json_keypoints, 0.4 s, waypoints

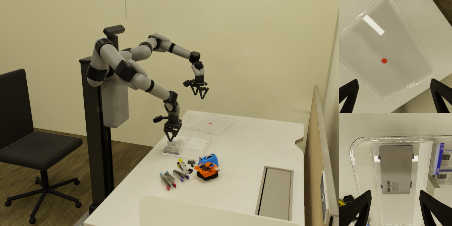R 352 -49 92, -5 1 -100, 0 100 1, 60. L 362 413 196, 0 0 -100, -71 70 0, 89. Camera 943 -1638 850, -34 88 -34, 93 36 0
{"right": {"points": [357.0, -50.0, 211.8, 351.7, -89.0, 91.5, 351.4, -8.5, 92.4]}, "left": {"points": [361.3, 413.1, 316.0, 322.8, 451.3, 195.8, 400.9, 374.8, 196.2]}}

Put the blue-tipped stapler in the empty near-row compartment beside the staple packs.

{"right": {"points": [400.0, -204.4, 235.4, 390.6, -233.3, 115.2, 405.8, -173.1, 115.6]}, "left": {"points": [361.3, 413.2, 316.0, 322.8, 451.5, 195.8, 400.9, 375.0, 196.2]}}
